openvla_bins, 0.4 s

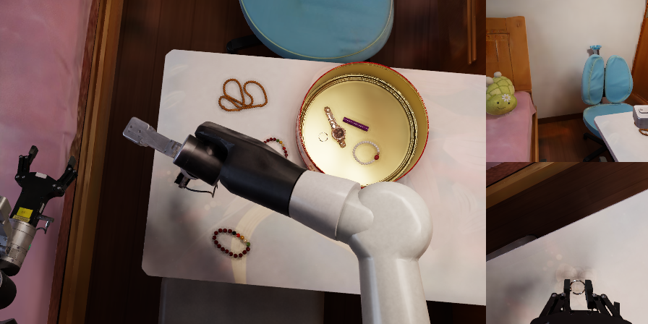R -118 13 1286, -19 5 98, 49 -86 14, 19. L -360 -6 1138, 26 -86 43, 96 25 -7, 69. Camera 1303, 0 -17 -99

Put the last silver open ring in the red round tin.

181 100 88 136 138 110 0 128 128 128 128 128 128 255
